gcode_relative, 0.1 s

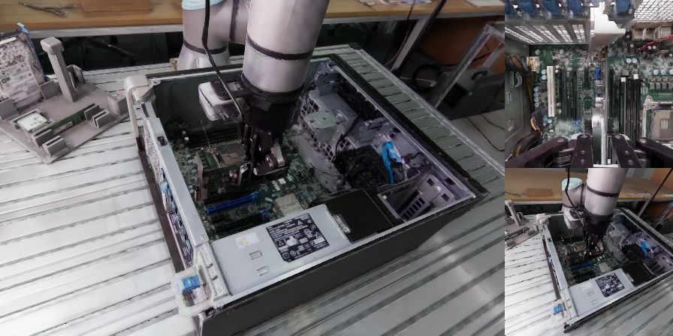R 454 -82 124, 1 0 -100, -100 0 -1, 16. Camera 720 -272 494, -55 38 -75, 42 89 15

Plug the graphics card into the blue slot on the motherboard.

G91 G1 X-0.2 Y-4.1 Z-4.2 A0.0 B0.0 C0.0 S0.4
